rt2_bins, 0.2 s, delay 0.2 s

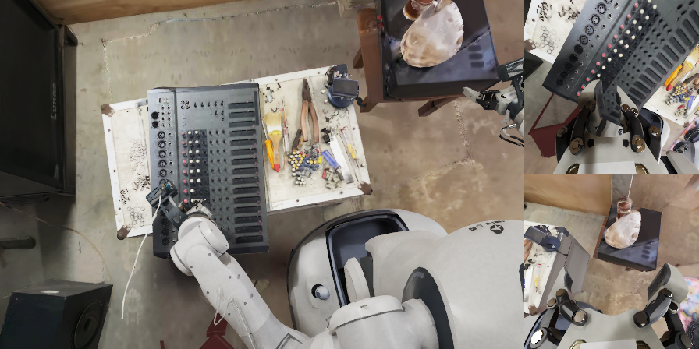R 457 -247 237, 82 11 -57, 14 -99 2, 126. L 306 539 169, 45 11 -89, 47 -87 13, 18. Camera 210 382 1275, 12 -3 -99, -21 -98 0

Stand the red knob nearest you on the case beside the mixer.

0 128 128 128 128 128 128 0 111 139 116 125 143 151 220
